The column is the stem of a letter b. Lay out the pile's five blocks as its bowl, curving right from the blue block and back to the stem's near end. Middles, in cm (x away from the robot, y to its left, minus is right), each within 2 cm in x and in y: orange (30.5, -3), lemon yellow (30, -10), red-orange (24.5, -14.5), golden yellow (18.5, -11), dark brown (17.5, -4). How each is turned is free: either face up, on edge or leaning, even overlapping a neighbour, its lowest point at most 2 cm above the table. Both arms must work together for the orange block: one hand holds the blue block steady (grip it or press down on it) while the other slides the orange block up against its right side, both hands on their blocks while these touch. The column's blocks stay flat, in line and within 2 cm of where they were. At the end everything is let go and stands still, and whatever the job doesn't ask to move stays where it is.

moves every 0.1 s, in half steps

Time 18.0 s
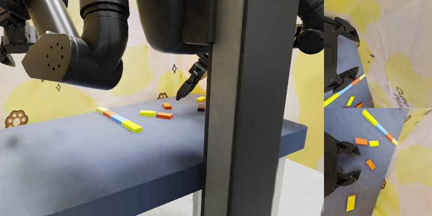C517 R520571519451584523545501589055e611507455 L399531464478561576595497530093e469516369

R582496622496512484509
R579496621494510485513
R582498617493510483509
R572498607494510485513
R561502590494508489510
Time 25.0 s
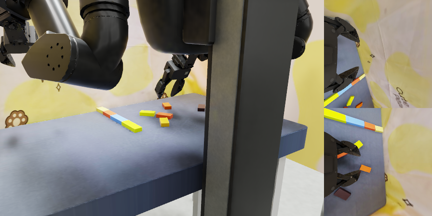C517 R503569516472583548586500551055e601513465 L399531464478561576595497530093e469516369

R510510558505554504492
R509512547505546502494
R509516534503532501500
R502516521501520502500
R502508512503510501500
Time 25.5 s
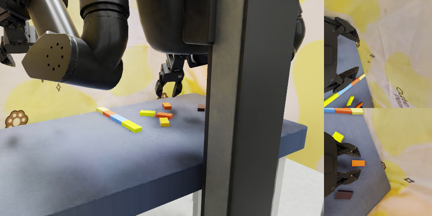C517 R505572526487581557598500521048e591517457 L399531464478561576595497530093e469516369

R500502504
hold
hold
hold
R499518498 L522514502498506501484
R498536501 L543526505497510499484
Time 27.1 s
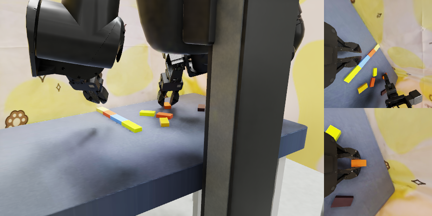C517 R505580526488581557598500520027e591517459 L451563470511569571599500484006e473503348

R496456500 L563540503496516500489
R495444498 L544528502496510500500
R494462501 L520512503
R495486503 L507506501
Le488500499
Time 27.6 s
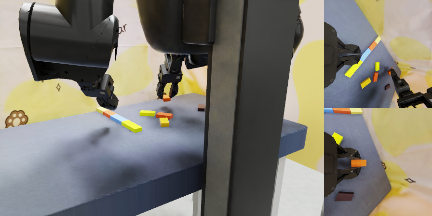C517 R504572525488581557598500520027e591517459 L459568471516571569598500478000e472503348

hold
hold
hold
hold
R494494492500486500490
R485488485500472500490
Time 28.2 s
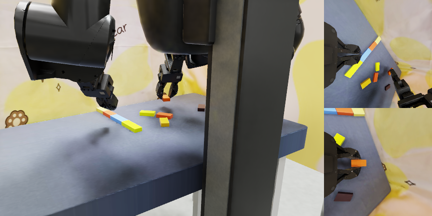C517 R503572524484581556596500527027e592516461 L458568471515571569598500478000e471503348

R475484477502456499490
R464486469503442501490
R462490466501436502490
R464494467500436500490e525474566
R463496468502436499490e513474568
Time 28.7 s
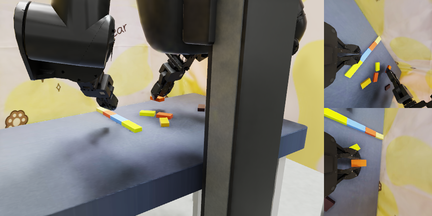C517 R493570515457581539569501573027e600510477 L459568471515571569598500478000e471504348

R461494469503436501490
R463496468503436501490 L504510512
R464496467502436499490 L507522526
R464498465504434498490 L509532538
R463498468504434500490 L510538545
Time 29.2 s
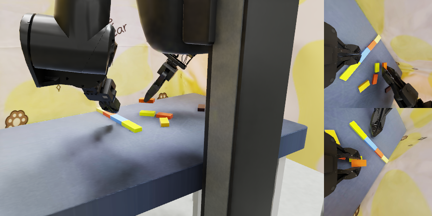C517 R483570504442581508515501599027e599502497 L460573476515571569598500478000e470507352

R464500467502436499490 L508528537e485522532
R464500467502436499490 L508518528e484514522
R464498467503434501490 L504514516
R466502466502434499490 L503514510
R472516472504444498490e446486535 L500510504
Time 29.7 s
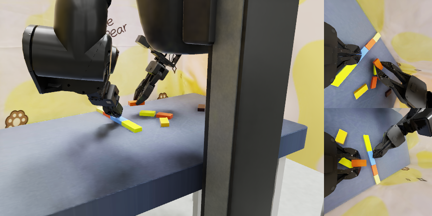C517 R474570494447581474457500590027e588493513 L461578481515571569598500478000e468510357

R474526475503452501490e448496521 L501506502
R487534480499466498490 L502504499
R493536490501478497490 L501506497
R495536496502490499490 L501506497
R501538497 L501504497e487498498
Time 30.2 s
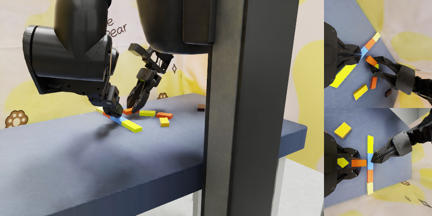C517 R470577491453581464438499578027e579493515 L461578481515570570598501478000e468510357

R504532498 L500504496e487498498
R505526493 L500506496
R503514494 L500504496
R503506494 L500504496
R503504494 L500504496
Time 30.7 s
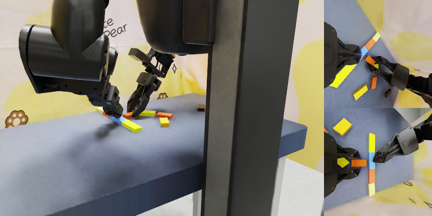C517 R470581492454581464438499579027e579494515 L461578481515570570597501478000e467510357

R503504494 L501504497
R503504494 L501504497
R503504494 L501504497
R503502496 L501504497
L501504497
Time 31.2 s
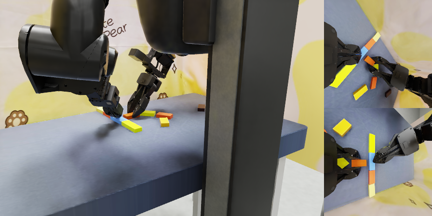C517 R470581491454581464438500579027e579495514 L461578481515570570598501478000e466510357

L501504497
L501504497
L501504497
L501504497
L501504497
R495500496 L501504497
R492500493 L501506497
R488500490 L501506497
R488500490 L501506497
R490500494 L501506497
R491500496 L501506497
